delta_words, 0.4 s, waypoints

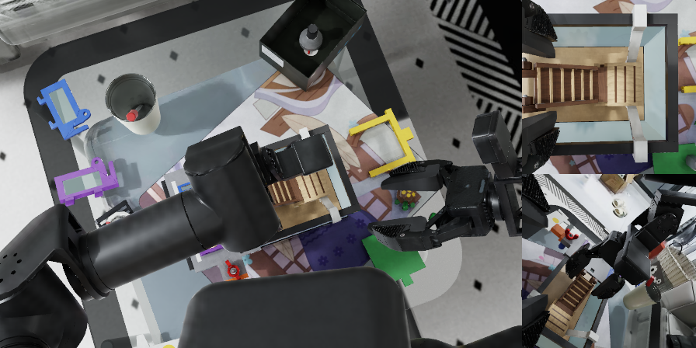R 159 909 151, -85 52 4, 34 50 80, 74. L 4 1068 196, 16 99 6, 33 1 -94, 61. Camera 1174, 0 98 21, 100 0 0

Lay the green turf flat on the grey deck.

R right 15 down 25 tipaway 2 ccw 2 tipright 4 close 32 L up 8 tipright 1 open 1
